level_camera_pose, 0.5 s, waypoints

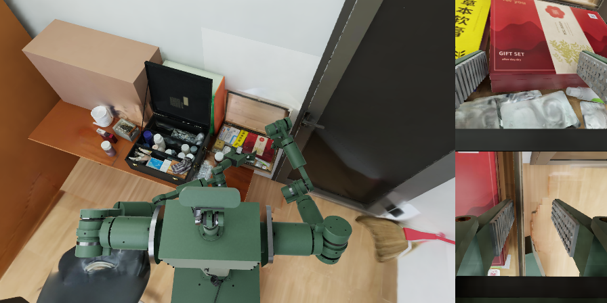R 325 1361 737, 8 99 6, 93 -5 -36, 41. L 146 1356 758, 53 55 64, 84 -24 -48, 85. Camera 1395, 1 88 48, 100 -2 0
R581840434508599506593495464041 L536839439553555564584476452085

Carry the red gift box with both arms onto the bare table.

R581841434497599511593507465040 L538839439553555564584476452085
